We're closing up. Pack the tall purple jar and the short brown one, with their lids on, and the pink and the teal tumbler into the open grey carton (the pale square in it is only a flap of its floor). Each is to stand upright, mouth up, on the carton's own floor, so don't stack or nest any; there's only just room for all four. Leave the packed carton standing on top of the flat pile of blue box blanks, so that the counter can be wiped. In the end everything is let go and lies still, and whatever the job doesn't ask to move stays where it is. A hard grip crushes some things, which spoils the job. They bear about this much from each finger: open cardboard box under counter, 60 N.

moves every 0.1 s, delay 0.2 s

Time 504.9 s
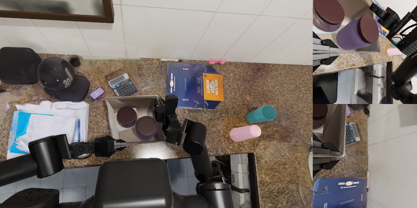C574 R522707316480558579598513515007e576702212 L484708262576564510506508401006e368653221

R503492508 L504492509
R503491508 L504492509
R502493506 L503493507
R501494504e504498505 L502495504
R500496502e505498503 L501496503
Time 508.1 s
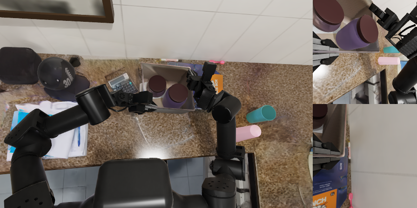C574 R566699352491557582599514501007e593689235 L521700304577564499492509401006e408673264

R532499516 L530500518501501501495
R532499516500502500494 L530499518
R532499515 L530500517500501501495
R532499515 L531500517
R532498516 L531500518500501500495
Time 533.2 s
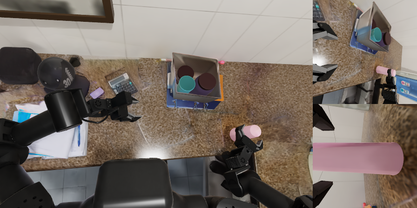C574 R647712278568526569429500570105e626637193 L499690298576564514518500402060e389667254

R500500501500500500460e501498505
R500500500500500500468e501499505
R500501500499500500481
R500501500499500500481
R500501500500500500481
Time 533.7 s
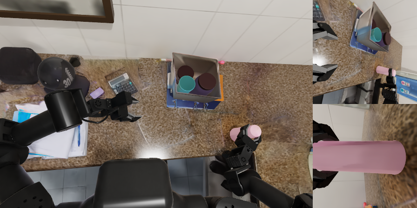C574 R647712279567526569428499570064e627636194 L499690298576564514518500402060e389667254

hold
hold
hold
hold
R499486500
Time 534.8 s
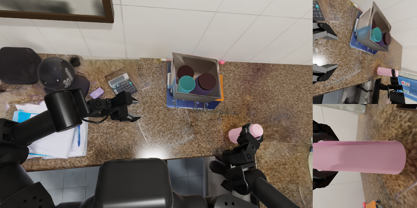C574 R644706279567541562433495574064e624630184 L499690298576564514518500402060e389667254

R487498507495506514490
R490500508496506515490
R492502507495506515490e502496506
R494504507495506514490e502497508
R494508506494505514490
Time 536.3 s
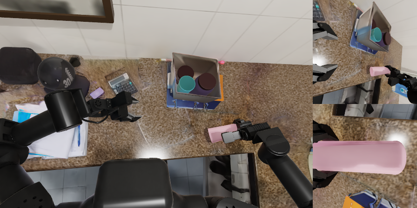C574 R630724281514597517476486596064e627631195 L499690298576564514518500402060e389667254

R498513504494506514490
R497513504494507514490
R500507503496504508490
R500506503497503507490
R497508503496504509490
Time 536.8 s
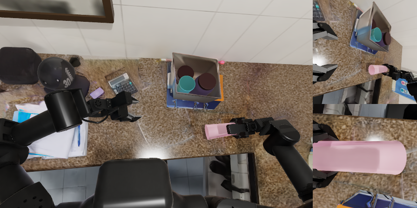C574 R628730282491599507489492599064e628633205 L499690298576564514518500402060e389667254

R499509502496504508490
R500505501498502505490
R501505501498502504490
R499506502497503506490
R499507501496503507490
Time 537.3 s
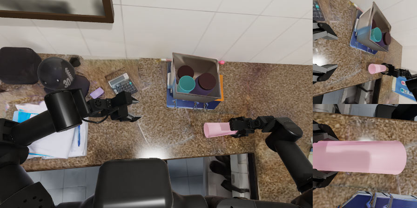C574 R626733282479598503494496600064e629635211 L499690298576564514518500402060e389667254

R499507500496503507490
R500505500497503504490
R501503500
hold
hold
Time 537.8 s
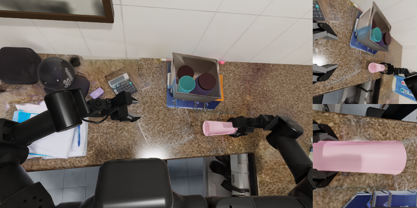C574 R625736283468595499499500600064e628636217 L499690298576564514518500402060e389667254

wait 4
R501506500
R501512500501500499490
R500509499
R500508498
R500509499
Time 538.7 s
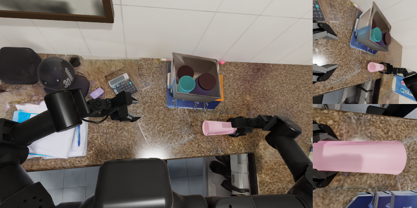C574 R625739283469595500500500600064e628637218 L499690298576564514518500402060e389667254

R499509498
R500505499
R500505500
R500507500
R499508499
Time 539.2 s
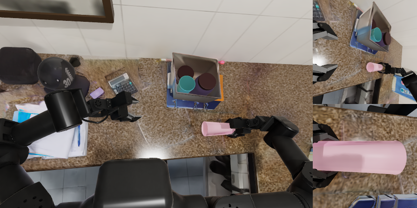C574 R626742283469595500500500600064e628637220 L499690298576564514518500402060e389667254

R500507498
R500504499500499499516
R500502499500499499516
R499500500500500500513
hold
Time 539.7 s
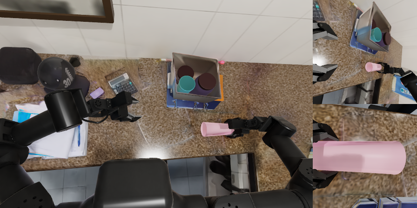C574 R626745283470595500499500600075e627638221 L499690298576564514518500402060e389667254

hold
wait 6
R504487500
R509474501
R502468504501500495500
R492470504502500491500
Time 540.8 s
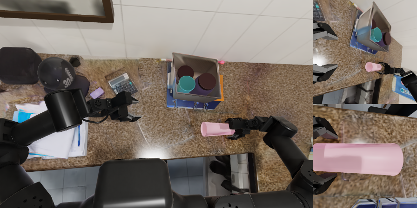C574 R627740282470595499499501600078e628637218 L499690298576564514518500402060e389667254

R476478504503499488508
R469487501502499485508
R462491500502498484511
R463492499502499484507
R462493497501499484509
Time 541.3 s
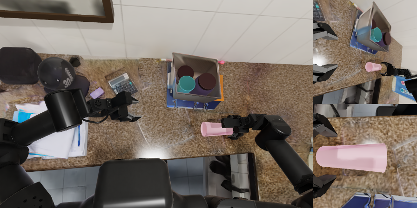C574 R620732282493600499500501600086e629634210 L499690298576564514518500402060e389667254

R462494498500498484506
R464496498500497486509
R469499496500498488506
R475500495499499490500
R484501496499498495500
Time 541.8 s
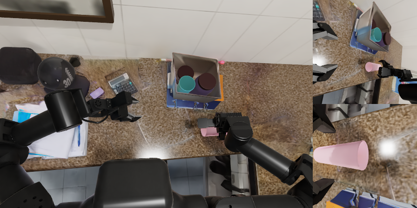C574 R603727283525597501501499600101e628636220 L499690298576564514518500402060e389667254

R488501498499498496505
R490500498500500494505
R487501498500499495500
R489502497499499496500
R491501498499499496500
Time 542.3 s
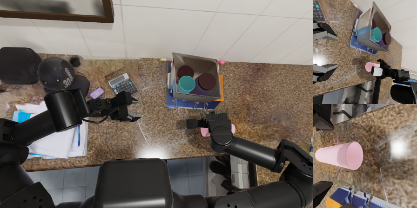C574 R597727283535594501500499600106e625639230 L499690298576564514518500402060e389667254

R492500498499499497500e494509510
R492500499500499497500e494509510
R493501499500500497500
R496502499
hold
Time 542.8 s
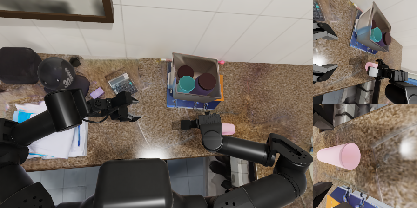C574 R593726282540591501499500600106e623643236 L499690298576564514518500402060e389667254

hold
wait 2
R502512501
R504523501500501500500
R503516498
R502514498
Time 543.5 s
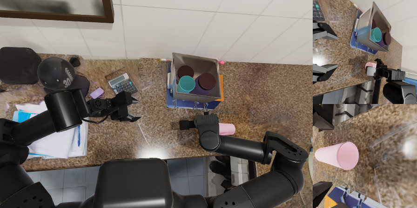C574 R593730283541591501499499600106e622644239 L499690298576564514518500402060e389667254

R502517500
R502518499
R501510499
R500508499
R500509500
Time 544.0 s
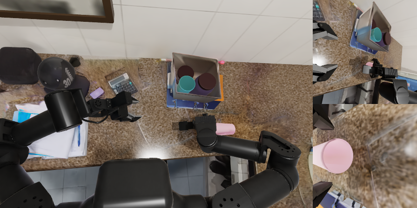C574 R595737282542591500500500600106e620647240 L499690298576564514518500402060e389667254

R501510499
R501508499
R500508499
R500508500e499509497
R500508499e499510496
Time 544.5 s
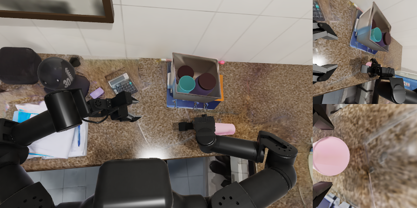C574 R595742282542591500500500600106e620649240 L499690298576564514518500402060e389667254

R501506497499501500460
R500502498500501500460
R499500500500500500464
R499500500500500500483
R500500500500500500483
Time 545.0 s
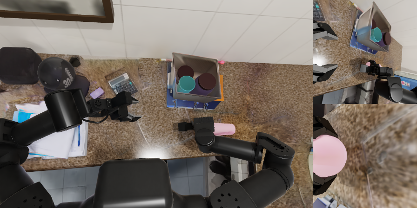C574 R596744282542591500501500600080e620651239 L499690298576564514518500402060e389667254

R500500500500500500483
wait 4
R500486500
R500471501
R502465507504503503490
R504466511507506505490
R505465515509509507490
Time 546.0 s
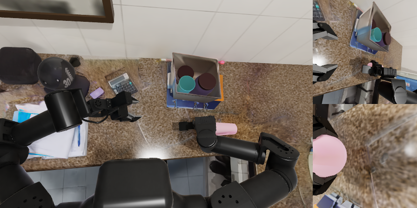C574 R595735282540592500502499600080e621648237 L499690298576564514518500402060e389667254

R505466517510510508490
R506465518510510508490
R506465517510509508490
R506465518510509507490
R506465517510510507490
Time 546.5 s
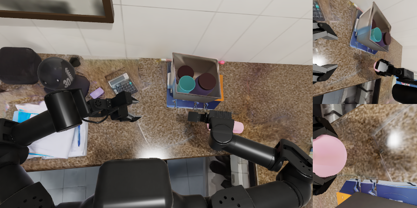C574 R598719289528596508520486597080e626640229 L499690298576564514518500402060e389667254

R506464517511510508490
R506464518511510508490
R507463518510510507490
R507463518510509507490
R507463518511510507490
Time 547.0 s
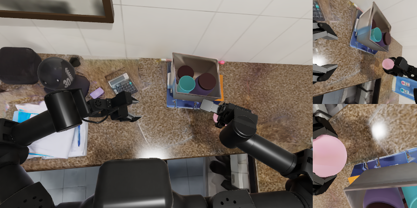C574 R600705295519597518538476589080e628633222 L499690298576564514518500402060e389667254

R508463518511510507490
R507463518511510507490
R508463518510510508490
R507463518510510508490
R508463518511510507490
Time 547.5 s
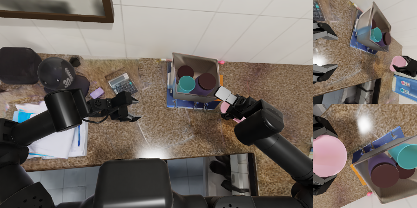C574 R603688303510594532556468577080e628629218 L499690298576564514518500402060e389667254

R507463517511510507490
R507463517510510508490
R506464519511510508490
R505465521511510508490
R503467523511511509490
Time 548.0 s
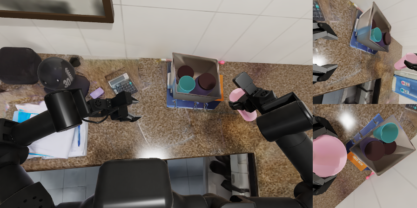C574 R606672311505589546573465559080e628627217 L499690298576564514518500402060e389667254

R500469526512512510490
R497474529512512510490
R496478531511512510490
R493485532510511509490
R491489533511511509490
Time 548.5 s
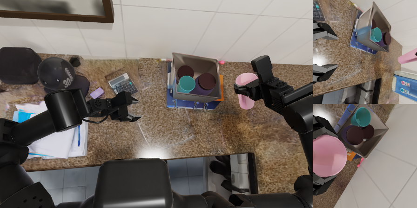C574 R607658323503578563588469535080e628626221 L499690298576564514518500402060e389667254

R488498532509510509490
R488503531508510508490
R486506531507509508490
R486508531507508508490e495512518
R486508531507508507490e494514519
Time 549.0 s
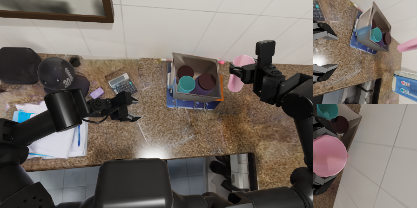C574 R602653341506564576597478511080e627627227 L499690298576564514518500402060e389667254

R484511530506509508490
R489509517503505505490
R491505515503504504490
R492503519505505505490
R489506518504505505490
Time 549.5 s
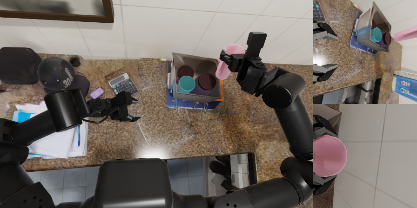C574 R596655355510555583599489496080e624631235 L499690298576564514518500402060e389667254

R495505510502503502490
R495504508502502502490
R496502510502503502490
R495504509502503502490
R496502508502502502490
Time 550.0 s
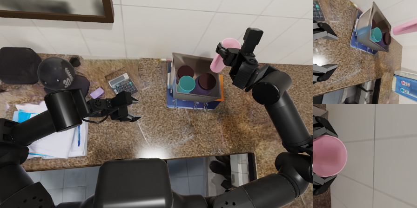C574 R593656363513550586599496488080e622634240 L499690298576564514518500402060e389667254

R497503507501502501490
R497502507501502501490
R496502507501502502490
R497502506502502502490
R498502503
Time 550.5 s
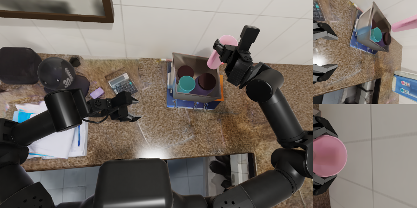C574 R592656366514548587599499485080e621635243 L499690298576564514518500402060e389667254

R499502501
hold
hold
hold
hold
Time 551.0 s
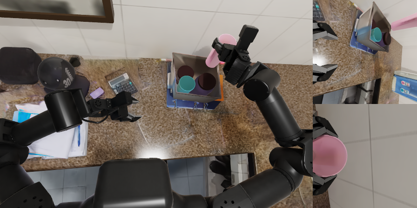C574 R591657368514547587599500483080e621637243 L499690298576564514518500402060e389667254

R499511498
R497522495
R498533495
R499535497
R500536498
R500536498
R500536498
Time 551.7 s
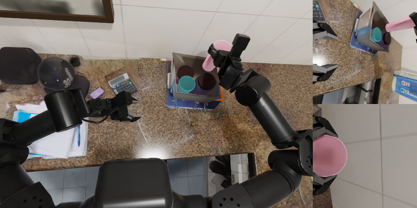C574 R591668367515546588599500483080e621640242 L499690298576564514518500402060e389667254

R500536499
R499536499
R499535498
R499523498
R500520499
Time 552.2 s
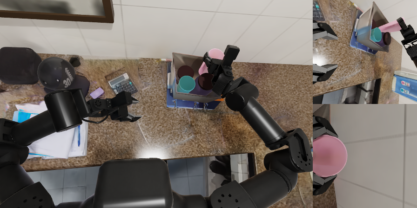C574 R591685367515546588599500483080e620644242 L499690298576564514518500402060e389667254

R500518500
R499521498
R499515499e498510499
R500511500e498509499
R500510500
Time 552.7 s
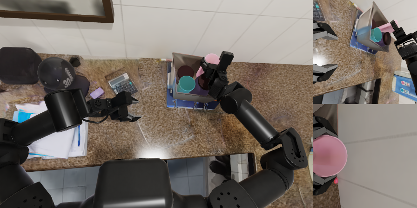C574 R591695367515547587599500483080e619648242 L499690298576564514518500402060e389667254

R500510499
R499508500
R499509500
R499508500
R499508499
